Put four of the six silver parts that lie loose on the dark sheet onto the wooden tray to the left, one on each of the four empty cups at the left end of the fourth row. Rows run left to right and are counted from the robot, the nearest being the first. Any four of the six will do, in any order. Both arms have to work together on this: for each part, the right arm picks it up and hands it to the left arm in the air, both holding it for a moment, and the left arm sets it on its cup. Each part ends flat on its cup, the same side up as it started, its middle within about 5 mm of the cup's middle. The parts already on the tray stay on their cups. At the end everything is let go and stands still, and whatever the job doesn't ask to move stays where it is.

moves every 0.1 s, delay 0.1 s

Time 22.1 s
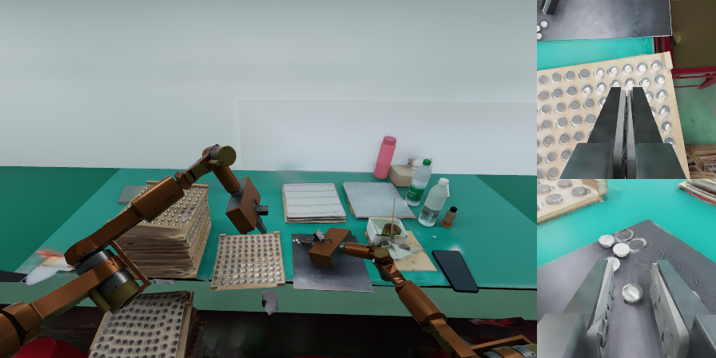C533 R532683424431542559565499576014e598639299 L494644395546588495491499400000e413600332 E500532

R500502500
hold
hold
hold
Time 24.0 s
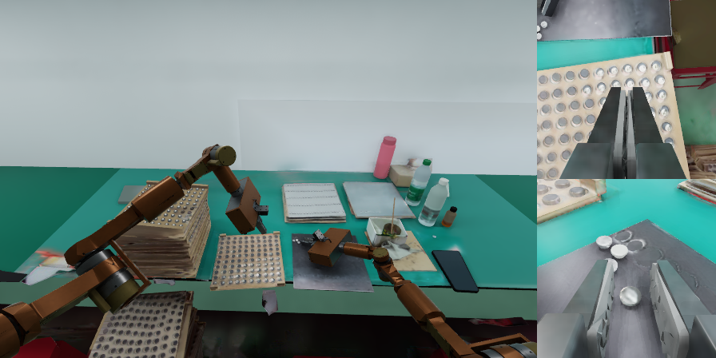C533 R531684425431542559565499576007e597638300 L494644395546588495491499400006e413600332 E500532

L500500500500500500505
hold
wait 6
R500500500500500500514
R500500500500500500513
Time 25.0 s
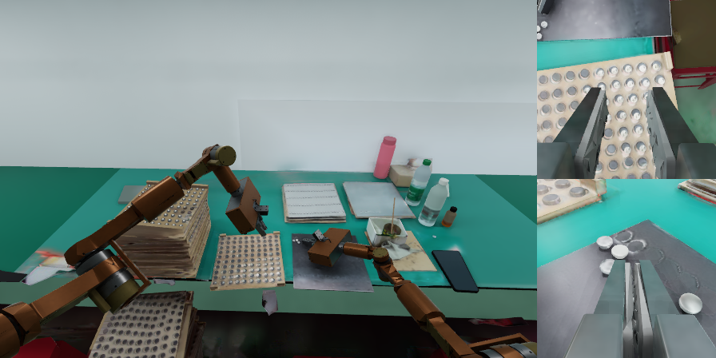C533 R531684425431542559565499576005e597638300 L494644395546588495491499400017e413600332 E500532

hold
hold
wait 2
R508490493
R515478486
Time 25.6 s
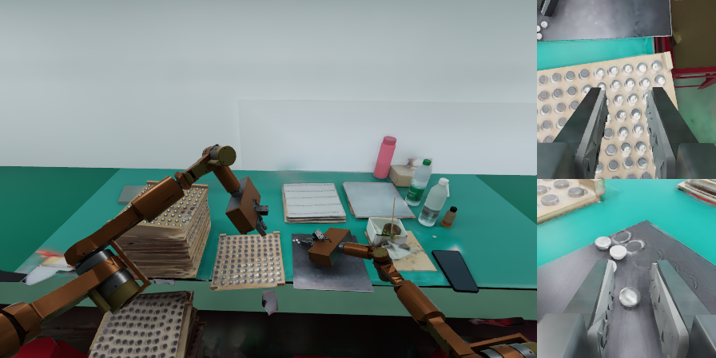C533 R531684425431542559565499576014e597638300 L494644395546588495491499400017e413600332 E500532

R509487491
R502502499
R498504502
R498503502
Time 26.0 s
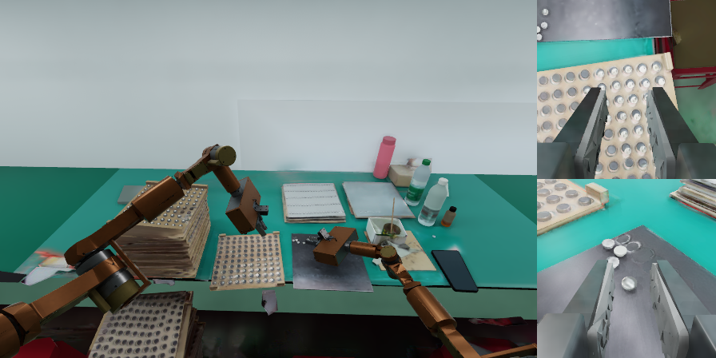C533 R535679422431542559565499576014e601641296 L494644395546588495491499400017e413600332 E500532

R498503502
R498503502
R498502502
R498502501
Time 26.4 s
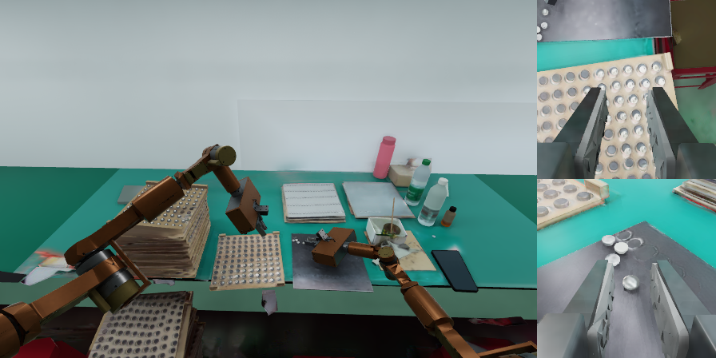C533 R534681422431542559565499576014e600640297 L494644395546588495491499400017e413600332 E500532

hold
hold
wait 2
R499501502
R498502503
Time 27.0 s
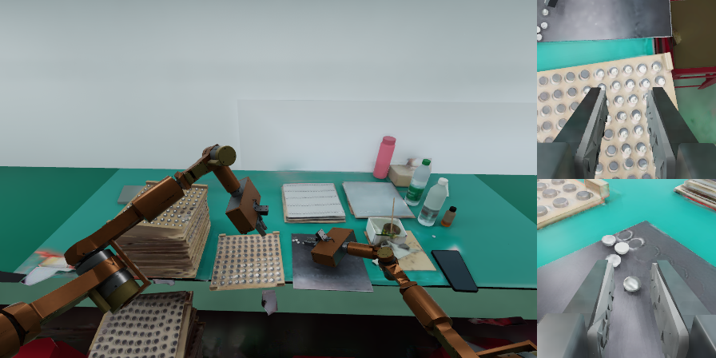C533 R533681423431542559565499576014e600640297 L494644395546588495491499400017e413600332 E500532

R497501503
R497501502
R497502502
R498502502
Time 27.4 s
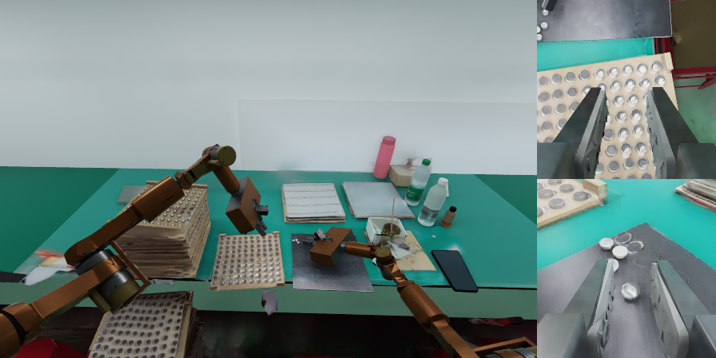C533 R532682424431542559565499576014e599639299 L494644395546588495491499400017e413600332 E500532

hold
hold
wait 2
R499502500
R498503501
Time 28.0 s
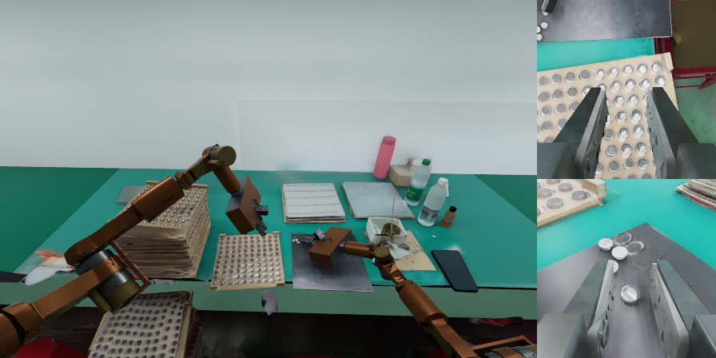C533 R532682424431542559565499576014e598639299 L494644395546588495491499400017e413600332 E500532

R498503502
R498503502
R499503500
R500503500
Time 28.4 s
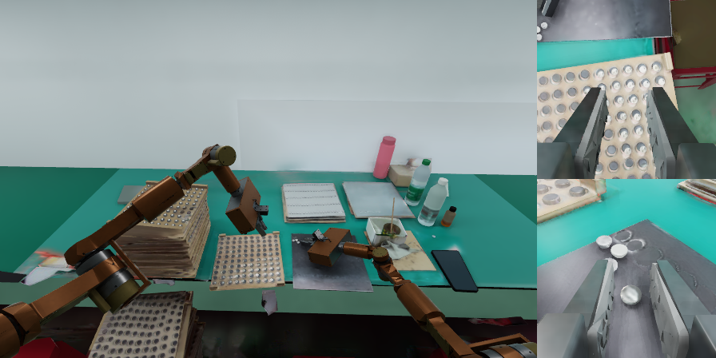C533 R531684425431542559565499576014e597638300 L494644395546588495491499400017e413600332 E500532

R500502500
hold
hold
hold
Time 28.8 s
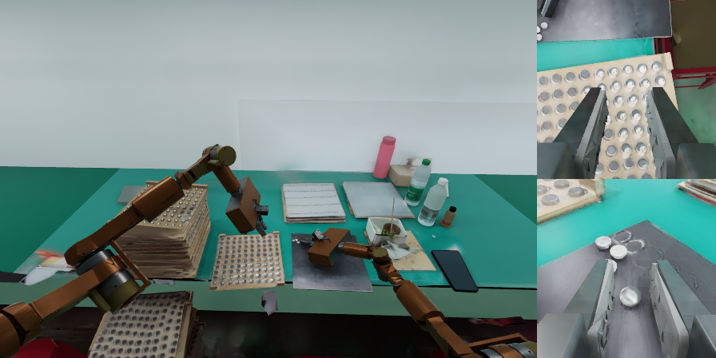C533 R531684425431542559565499576014e597638300 L494644395546588495491499400017e413600332 E500532

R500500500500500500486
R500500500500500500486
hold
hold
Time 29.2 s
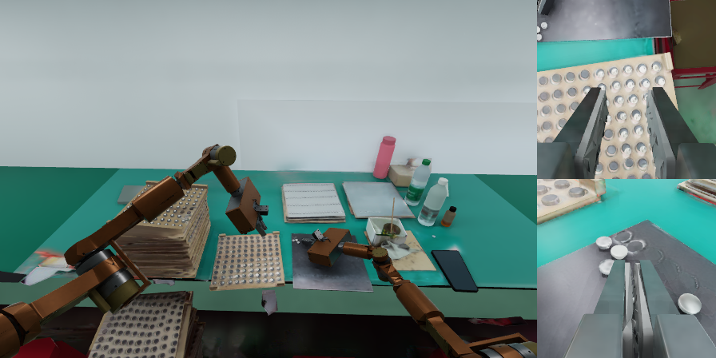C533 R531684425431542559565499576000e597638300 L494644395546588495491499400017e413600332 E500532

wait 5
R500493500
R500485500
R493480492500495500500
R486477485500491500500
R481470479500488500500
